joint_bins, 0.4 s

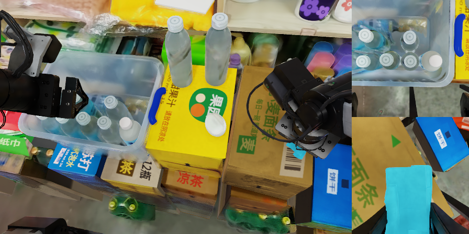R joints 36 106 70 -50 21 67, 315 -158 59, 27 -25 -93, -53 -84 7, 37. L joints 7 64 63 -62 4 6, 259 335 209, 46 0 -89, 0 -100 1, 97. Camera 63 30 590, 43 17 -89, 19 -98 -10

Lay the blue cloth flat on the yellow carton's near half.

129 127 128 127 129 128 84 128 128 128 128 128 128 255
